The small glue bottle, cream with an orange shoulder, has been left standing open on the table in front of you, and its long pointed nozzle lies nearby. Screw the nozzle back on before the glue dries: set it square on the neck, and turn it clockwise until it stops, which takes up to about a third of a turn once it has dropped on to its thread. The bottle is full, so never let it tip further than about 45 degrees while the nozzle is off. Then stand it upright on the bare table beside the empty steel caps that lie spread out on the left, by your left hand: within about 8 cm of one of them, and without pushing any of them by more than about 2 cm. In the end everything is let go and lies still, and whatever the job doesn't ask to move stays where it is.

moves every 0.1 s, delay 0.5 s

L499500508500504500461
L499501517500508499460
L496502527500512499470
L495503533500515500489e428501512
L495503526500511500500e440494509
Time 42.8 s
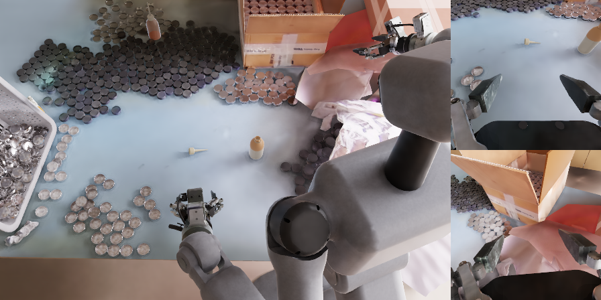C559 R607741499450560563579500561089e712678392 L476778384490559580599501511088e535738252

L495506525499512500500
L497506531498516500500
L494503523499510500500
L495504519494509501500e449481521
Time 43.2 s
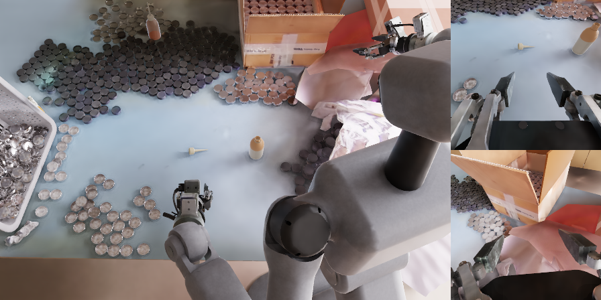C559 R607741499450560563579500561089e712678392 L475778392502558581600500497051e520740255

L499506522489513503500e430467531
L493504525489514506500
L495506523489514505500
L495507522488514505500e440448551
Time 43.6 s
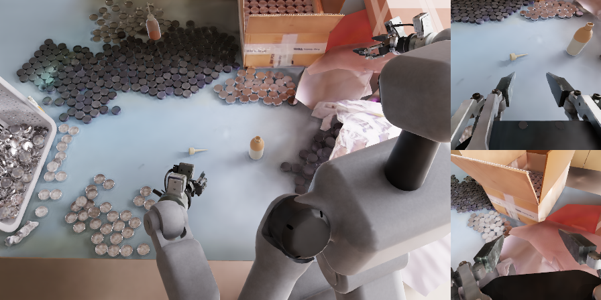C559 R607741499450560563579500561089e712678392 L474779404517560579598501478050e494737262

L494506522488514506500e451456554
L491508519489514508500
L494507520490514508500
L496503524491514507500
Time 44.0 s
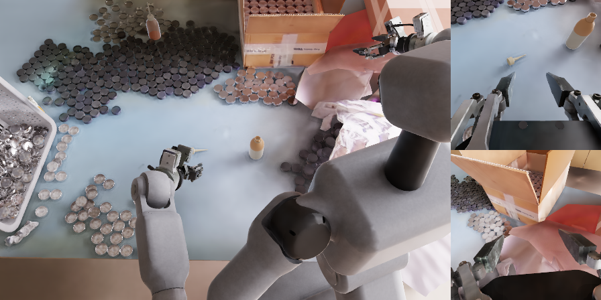C559 R607741499450560563579500561089e712678392 L474781413528570565592501460050e470727276

L497502522491514507500
L496503520492513508500
L497504518492513509500
L498506516492514509500e494489545
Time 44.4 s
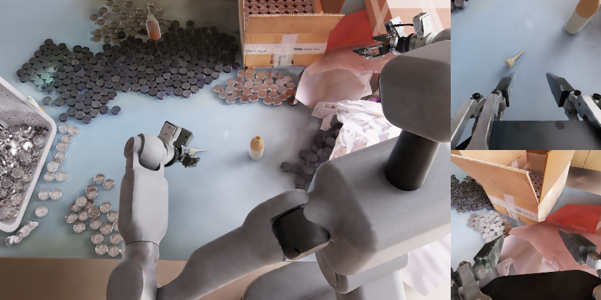C559 R607741499450560563579500561089e712678392 L472784420532583545581501441050e454717297

L498506516493514509500e495484542
L495507512493514511500
L497507511494514511500
L499507510494514511500
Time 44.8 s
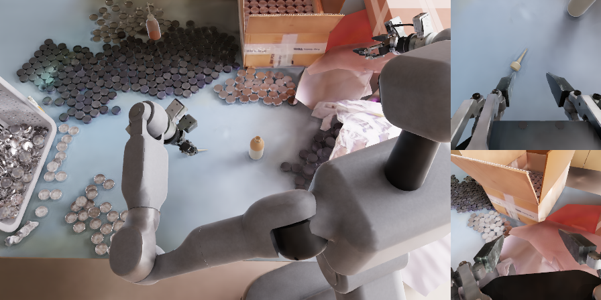C559 R607741499450560563579500561089e712678392 L471786427529592527567500426050e451722318

L499508509494514511500e501483530
L499508508495515511500e500479527
L496508505496514512500
L498505503498508507500
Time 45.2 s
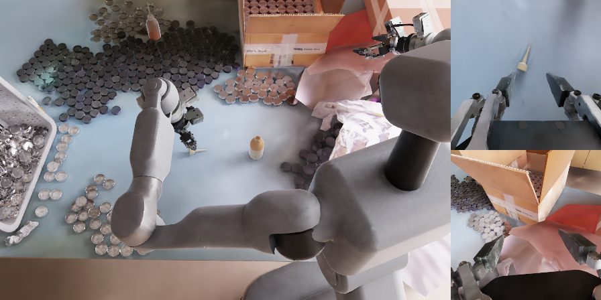C559 R607741499450560563579500561089e712678392 L470789433519597512550501413050e450718335

L501505501499503504500
L499505501499502505500e499484509
L502506501498503504500e499481511
L498505501498503505500
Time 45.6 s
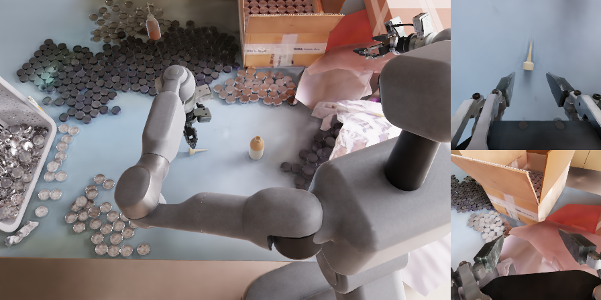C559 R607741499450560563579500561089e712678392 L469792436504600502530501405050e451713346

L499506502499502505500
L500506501499501504500
L501503501e500488507
Le499488504
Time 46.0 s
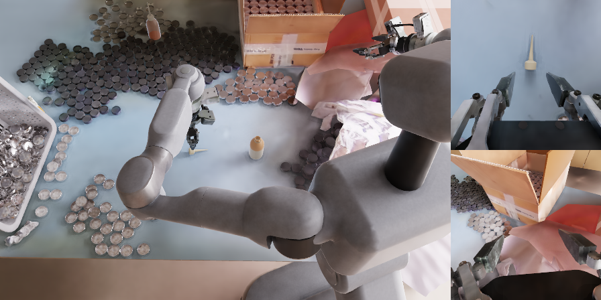C559 R607741499450560563579500561089e712678392 L469795437497600500524500403050e451710350

L497499501
hold
hold
hold
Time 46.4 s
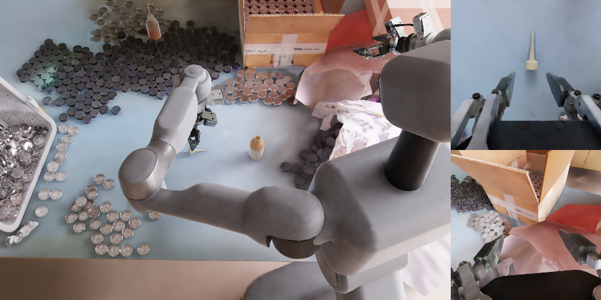C559 R607741499450560563579500561089e712678392 L469797437491600498522500402050e452708354

hold
L500509499
L500517497
L501517495
L500514496e500495502
L500512499e500493504
L498509498
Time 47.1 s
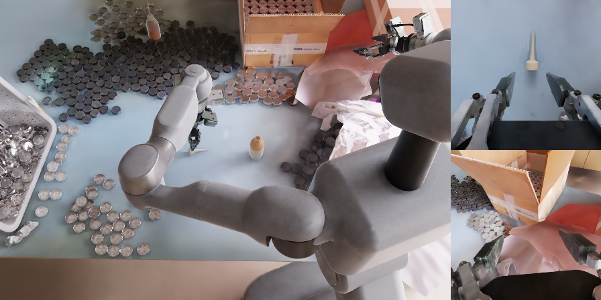C559 R607741499450560563579500561089e712678392 L468797437491600498522500402050e451705355

L500507499
L500507499
L500508498
L501508498e500494503
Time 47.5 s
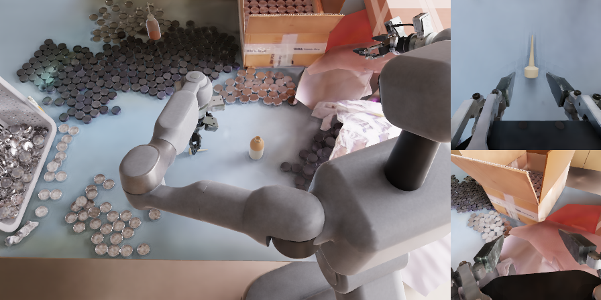C559 R607741499450560563579500561089e712678392 L469803436491600498522500402050e452706355

L501507499e500493504
L498504500
L499502500500500500460
L501501499500500500460
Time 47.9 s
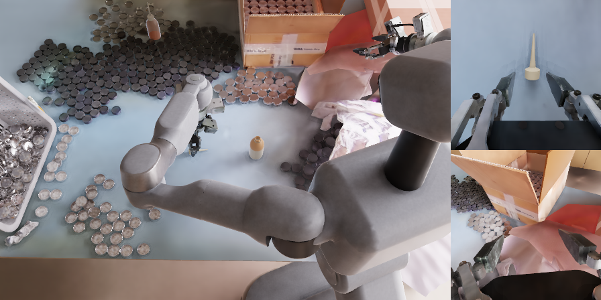C559 R607741499450560563579500561089e712678392 L468806436490600498522501402050e452706356

L501500499500500500462
L501500499500500500479
L500501499500500500479
L500501500500500500478
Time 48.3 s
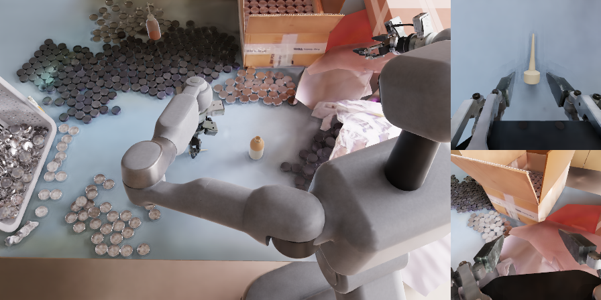C559 R607741499450560563579500561089e712678392 L468808436490600498522500402044e452704356

hold
hold
hold
hold
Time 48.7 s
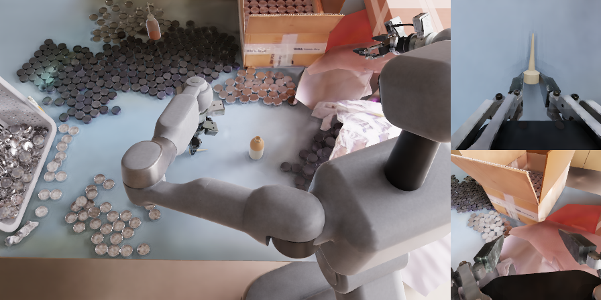C559 R607741499450560563579500561089e712678392 L468808436490600498522500402023e452704356

R495496490500500500460 L501488499
R489493480500500500460 L502477499
R483491471500495495467 L505473502505498495490
R481491468501490490486 L508475504509496490490
R484488476502491492500 L504482501507496492490
R483489476501491493500e498495503 L508484501507496492490e493494478
R481491472501490491500e498501507 L512482501508496490490e493495474
R482492474501490491500 L507483500508496492490
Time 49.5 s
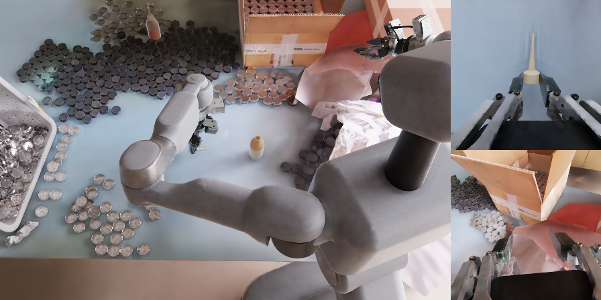C559 R605740494451561563579500562056e712676392 L469803436492600499523501403023e451702355

R479492474501490492500 L510484501508496491490
R478492472501489492500e487456509 L514484499508496490490
R481496473501489491500e483442505 L511485501507496491490
R482498473501490491500 L513486500507497491490
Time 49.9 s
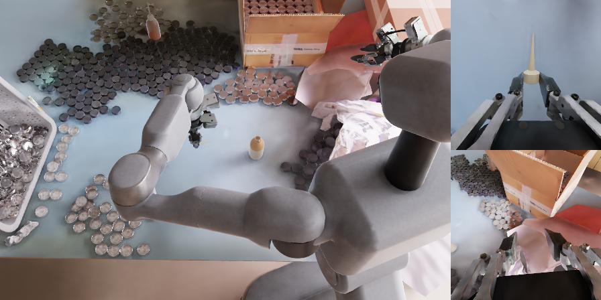C559 R599737483452567557569489571047e712674392 L473796436505599510530508405023e448701345

R480497471500489490500 L515486500508496490490
R481497473500489491500e471444501 L513487499508496492490
R481497475501489492500e467442497 L515488500508496492490
R482498473501488491500 L518487500508496490490
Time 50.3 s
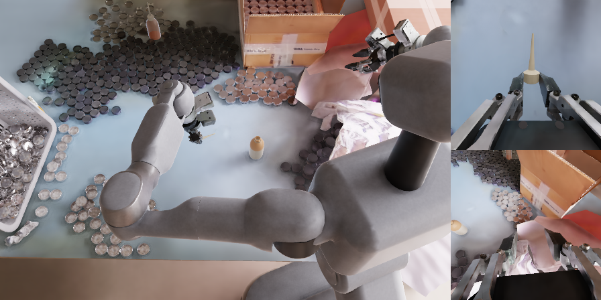C559 R591734472452572551556481580047e709667395 L477789436517596522537514408023e446701334

R482498475501489492500 L515489499507496491490
R480498475501488492500e464457495 L516490499507496491490
R478499472500487492500e456452491 L519489499508496490490
R484499478501489492500 L516492498507496492490
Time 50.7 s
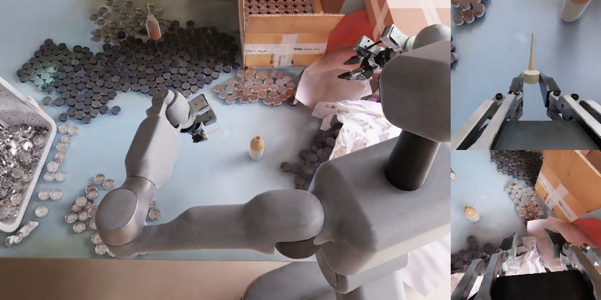C559 R583732461454577544541475588047e699646397 L482784437528590534545519413023e445701325

R482499478501488493500 L517492498507496491490
R478500474500487493500e459469491 L521491498509496489490
R482500479500489494500e458468485 L516494497507496492490
R484500482501488493500 L518495497506496491490
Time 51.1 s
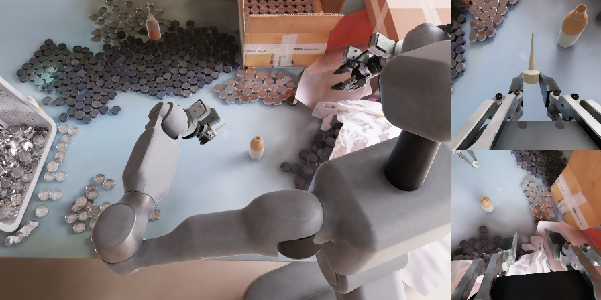C559 R575732450455582536523472593047e686630396 L489779437537581546554522418023e445701316

R479500478501486493500 L522492499509496488490
R482501483500489495500e468484492 L515497497506497492490
R482503481500487495500e465484491 L517499496506496491490
R480504479500485493500 L522493499510494488490
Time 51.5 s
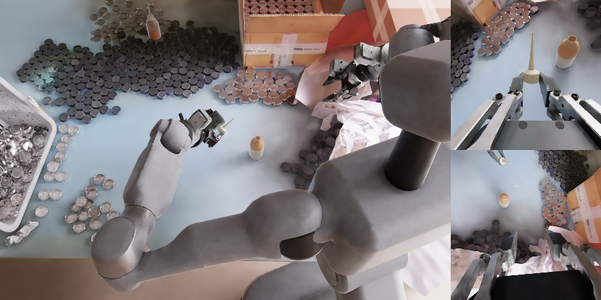C559 R567732439458586528504471596047e672618393 L496776437544569558562523425023e446700309

R485502486500490496500 L516501495505497492490
R485503487500489497500 L516501496505497492490
R482506481499484495500e476498509 L519496500510494488490
R479509479498481494500 L525502495510494486490
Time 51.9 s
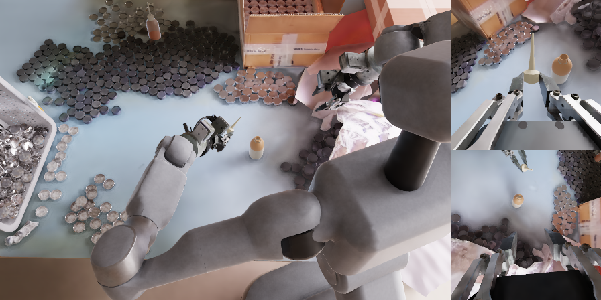C559 R560732431461590520484472595047e659611391 L503773438549555568569522432023e447699304

R480510482498481494500 L525504496509495485490
R482512485498481496500 L522504497510495486490e504526505
R484512487498481497500e485513532 L517506498510494487490e506531505
R491508493498490498500e497513528 L509506498505496492490
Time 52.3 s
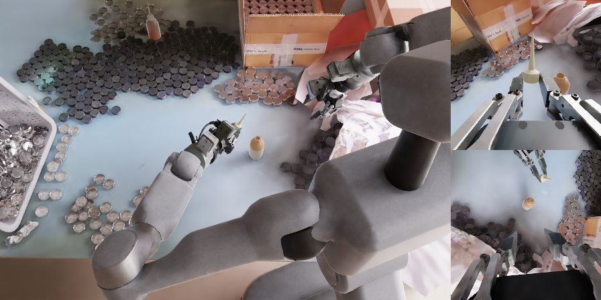C559 R554734424464592513465474590047e649608392 L509770438550538577577520440023e448701302

R491508494497491499500 L507506499505496492490
R493511495498487498500 L507502501508495490490
R494510497498489498500 L510509498505497492490
R497505498499495499500e501512519 L505509499504498495490
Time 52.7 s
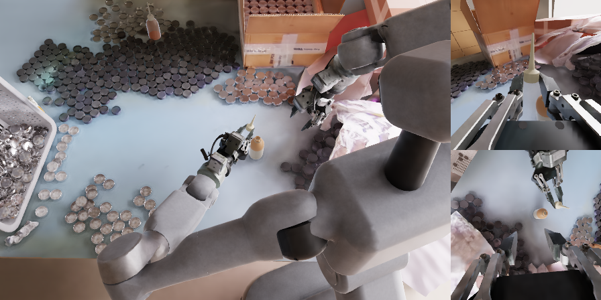C559 R547738417470595502439479576047e639609398 L519770437549514586585512449023e449708304

R498501500e508512517 L503508500503498496490
R497500497 L503509500502498497490e508518496
R499500498 L503507500502499498490e509518494
L501506501502499497490
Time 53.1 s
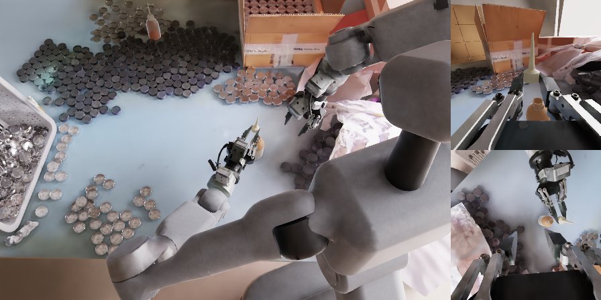C559 R544742415473596494426483565047e636613406 L523771437545500590589505455023e451717306

Re505507509 L501505501502498497490
Re506508511 L502506500502499498490
R499500498 L502503500
L500502501e504506495
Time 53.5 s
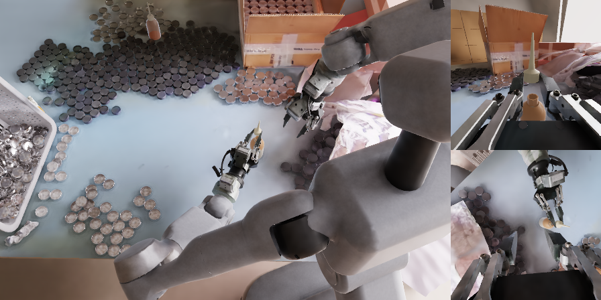C559 R543743414474596493424484563047e636616411 L525774437542494590591502458023e453724307

Le504505495
hold
hold
hold
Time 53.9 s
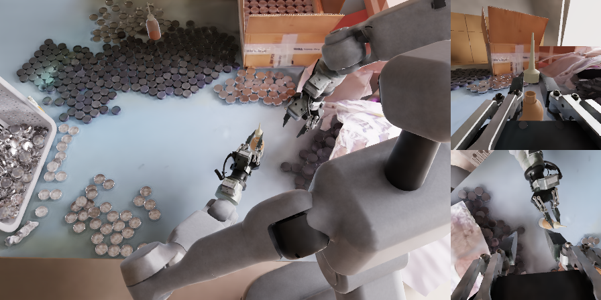C559 R543743414473596493425484564047e638617413 L525776437540490591591500459023e455728307

hold
hold
hold
hold
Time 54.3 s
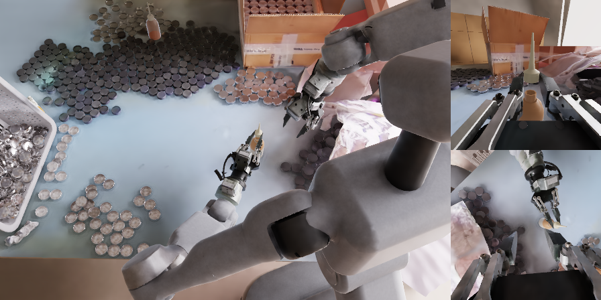C559 R543743414473596493424484563047e638618413 L525776437540489591591500459023e456729306

hold
L499505499
L499510499
L499511499
L500509499e508510492
L500508499e509511490
L498505500
L498505500
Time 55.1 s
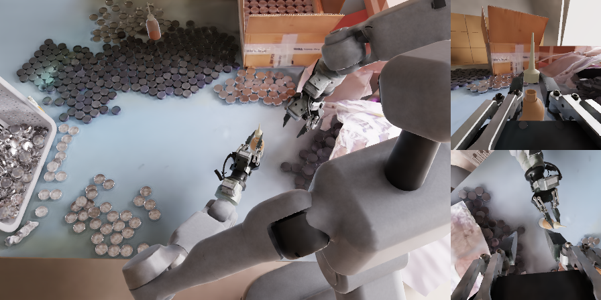C559 R543743414473596493424484563047e638618414 L525777437541489591591500459023e457730306

L500505500
L500505499e508508492
L500505499e509509490
L498503500
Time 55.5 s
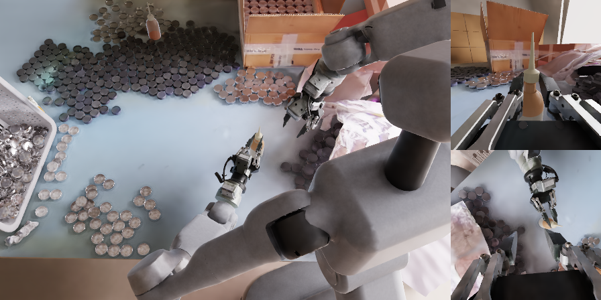C559 R543743414473596493424484563047e638618414 L525780437541489591591500459023e459734304

L498501500
hold
hold
hold
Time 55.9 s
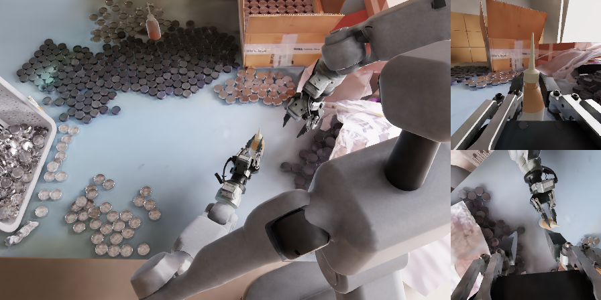C559 R543743414473596493424484563047e638618414 L525782437541489591591500459023e461736303

R500500500506478501500 L500500500500499500540
R500500500512457503500 L500500500500499500540
R499500499513452504500 L501504501498500501540
R500500499512451504500 L501507502496500502526
R500500498512451503500 L501511503494500502513e506504491
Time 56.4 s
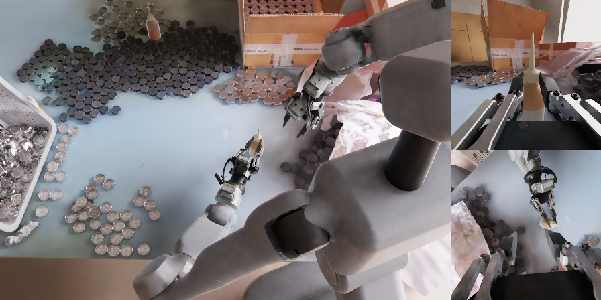C559 R543743414473596493424484563047e638618414 L525783437541489591591500459023e462737302

R499499499513452504500 L501514503492500503506e507506490
R498499498513452504500 L500515504492499503500
R499500497512452504500 L502514504493500503500
R499500496510455503500 L502514503493500503500
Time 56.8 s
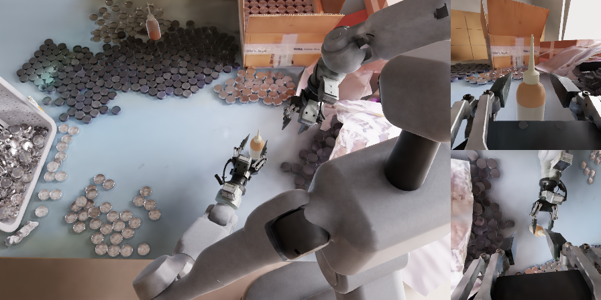C559 R543743415473596494404474505047e638618414 L525785437540492591592500460063e462737301

R499500495508463503500 L502511503494500503500
R498499496506471503500 L502509503495500502500
R499499495502485502500e501501501 L500504502e503503498
R499500496502488501500e493486488 L500503501498499501500e503503498
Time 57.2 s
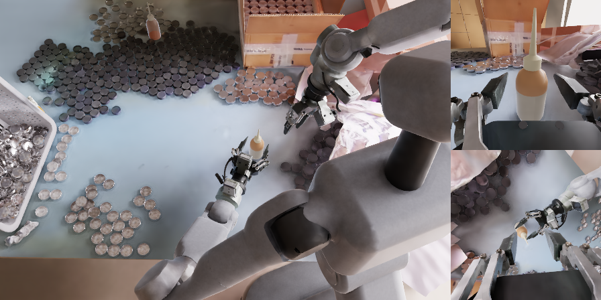C559 R544743416474596494429477433047e641622418 L526791438541504591591500459072e463738299

R502501501506483501500 L501505501498499502500
R503501501506482500500 L502505502498500502500
R502501499504483500500e495491491 L501506502497500501500
R502501501505483501500e496492493 L501505502497500501500
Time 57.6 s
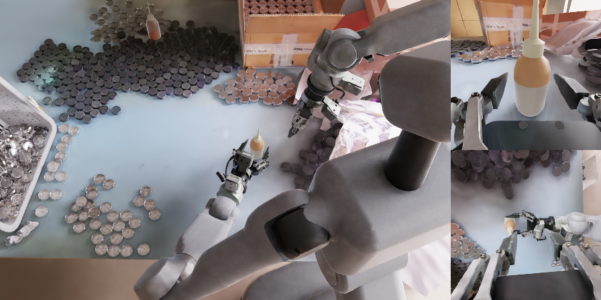C559 R543743415473596493472485405047e644629426 L526796439541513590591500459072e463738300

R501500502504487501500 L502504501
R502500500501495500500 L501501501499500500460
Re497495495 L500500501500500500460
Re497495495 L500499501500500501460
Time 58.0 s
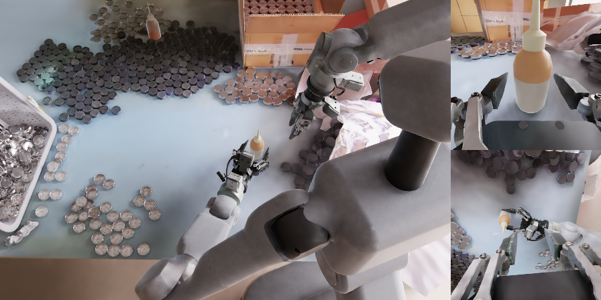C559 R543743414473596492497491400047e643626423 L526799440540518590591500460072e464739300

R502501501 L500500500500499501460
L500499500500499500460
L500500500500500500460
L500500500500500500460
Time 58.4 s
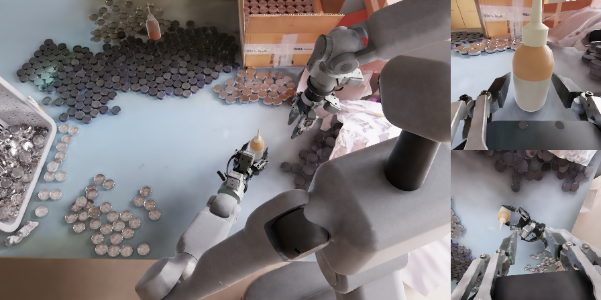C559 R543743415473596492511495401047e642625421 L527800440540520589591500459054e464739301

hold
hold
hold
hold
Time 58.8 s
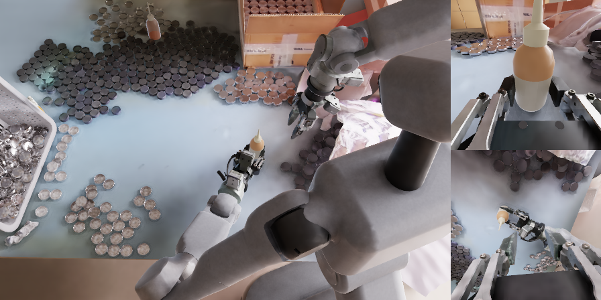C559 R543743415472596492511495401047e642624420 L527800440539520590592500460043e464739301

hold
R499503500 L501496498
R498507500 L501492496500500502490
R497512499e479487488 L503490489498500506490
R496516498e473484484 L505489483497500509490
R499518502 L509488477498501509490
R498518501 L510490474498501508490
R496518498e480501501 L510494473497501507490
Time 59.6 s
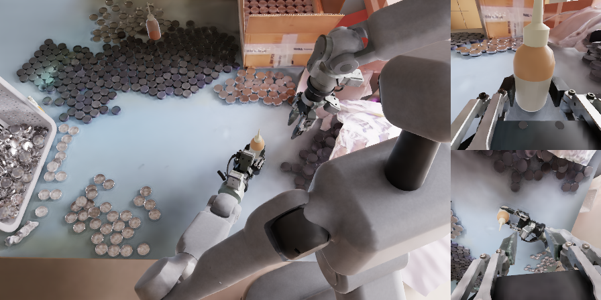C559 R543743415473596493511495401047e641623420 L527799440539521590592501460043e463738300

R496518497e480501501 L510495473498501506490
R497518499 L509496473498501505490
R496518500 L509498472498500504490
R494524499 L508498479499500503490e500490490
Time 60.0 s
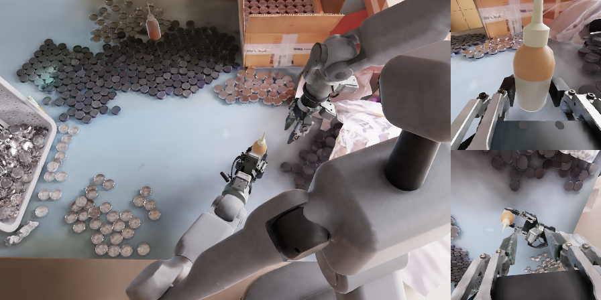C559 R541749414472596493511496401047e633620417 L527796433535529589591511460043e460731296

R492527498 L507500485498501502490
R495523497 L502499492
R495519498e494520519 L500498497
R495516499e498521520
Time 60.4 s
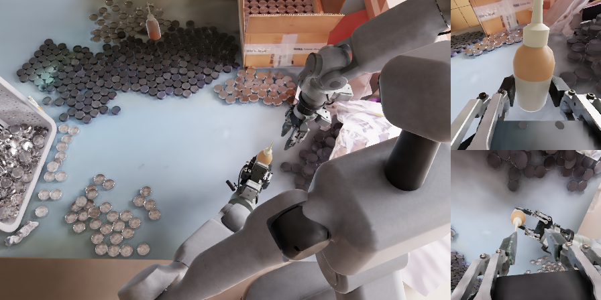C559 R540756413473596492511495401047e626622419 L530794422533534588590519460043e458723292

R494513496
R495510498
R496507499
R497506500e502514512
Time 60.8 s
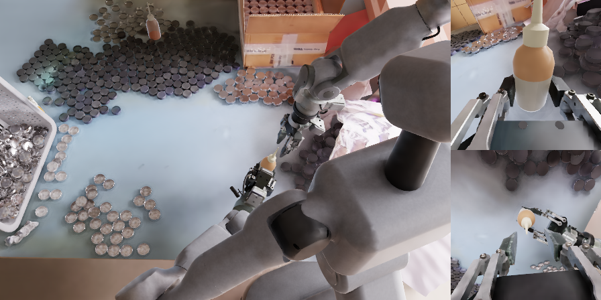C559 R537766413473596493511496401047e620626423 L532794416532537587589520459043e457720290

R497506500e504515513
R495506498
R496506499
R496505500
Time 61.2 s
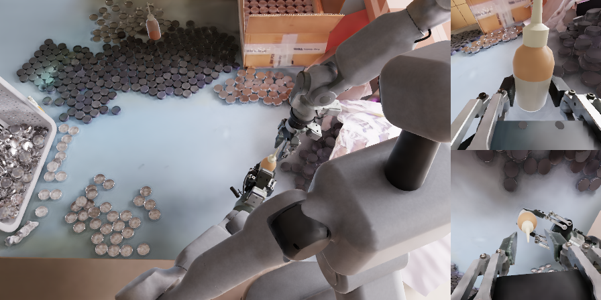C559 R536771412473596492511495401047e618632428 L532794416532537587589520459043e457720290

R497503500
R498501500e503508506
Re504507506
R497499499
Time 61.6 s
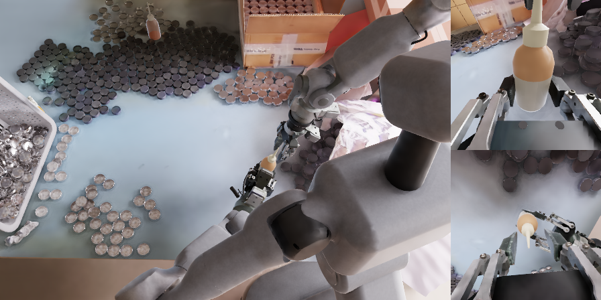C559 R536773412473596492511495401047e618636431 L532794416532537587589520459043e457720290

R498499500
hold
hold
hold
